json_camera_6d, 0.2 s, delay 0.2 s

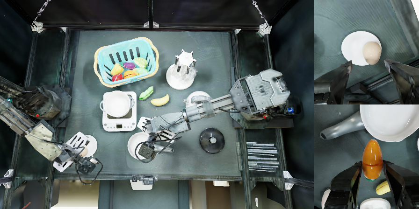R 2 114 832, 0 24 97, -90 -43 10, 34. L -326 188 814, -3 22 98, -57 80 -19, 60. Camera 908, 1 -23 -97
{"right": {"position": [0.002, 0.114, 0.832], "rotation": [-0.438, 0.873, -0.213, -0.899, -0.425, 0.104], "gripper": 0.034}, "left": {"position": [-0.326, 0.188, 0.814], "rotation": [0.819, 0.564, -0.104, -0.573, 0.796, -0.193], "gripper": 0.060}}

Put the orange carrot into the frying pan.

{"right": {"position": [-0.042, 0.150, 0.819], "rotation": [-0.558, 0.804, -0.205, -0.830, -0.544, 0.123], "gripper": 0.000}, "left": {"position": [-0.325, 0.188, 0.814], "rotation": [0.819, 0.564, -0.104, -0.573, 0.796, -0.193], "gripper": 0.060}}
